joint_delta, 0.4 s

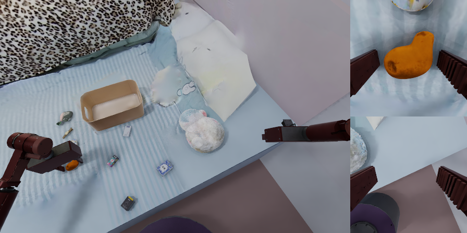R joints 150 -60 -96 -112 32 112 16, 544 -379 200, 34 0 -94, 0 -100 1, 76. L joints 44 78 -79 -91 -14 100 -39, 486 476 13, 1 0 -100, 46 -89 1, 74. Base. Head 0 60. Camera 295 -1 784, 50 0 -87, 0 -100 0

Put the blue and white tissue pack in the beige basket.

L495500500477499529496501
